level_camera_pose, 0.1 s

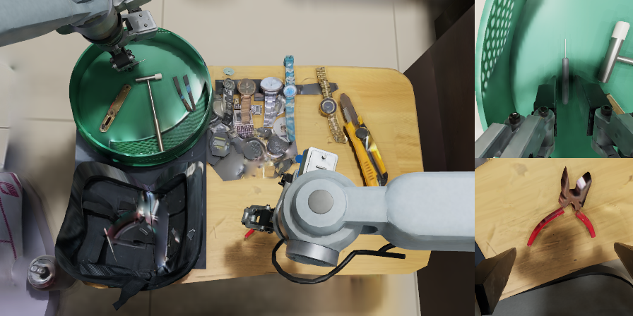R 148 843 79, 0 100 1, 96 1 -27, 89. L -125 896 399, 12 99 6, 46 0 -89, 18. Camera 914, 9 97 24, 100 -9 0
R537711270500600501596501473089 L469724350512599506546500411018

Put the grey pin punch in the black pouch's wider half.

R538712270500600500596500471090 L469724350512599506546500411017
